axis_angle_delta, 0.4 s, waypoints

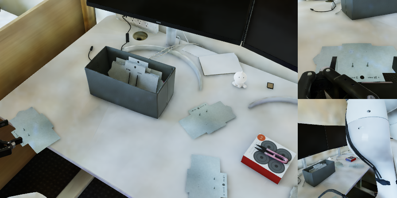R 360 310 47, 87 -40 -29, -42 -91 -3, 88. Camera -72 -336 915, 62 25 -74, 38 -93 0

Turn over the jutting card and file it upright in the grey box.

position: 0.6 -0.3 -2.6; rotation: -0.54 -0.84 -0.07 15.8
